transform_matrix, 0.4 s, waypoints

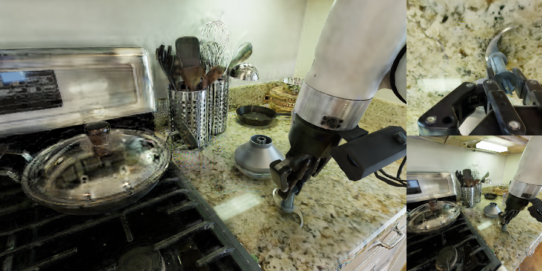R 433 201 54, 16 -1 -99, -1 100 -1, 28. Camera 215 506 345, 79 -41 -46, -46 -89 1
matrix: -0.988 -0.008 0.157 0.433 -0.009 1.000 -0.009 0.201 -0.157 -0.011 -0.988 0.054; gripper: 0.028

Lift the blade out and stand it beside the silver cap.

matrix: -0.985 0.001 0.174 0.436 0.001 1.000 0.001 0.207 -0.174 0.001 -0.985 0.051; gripper: 0.000
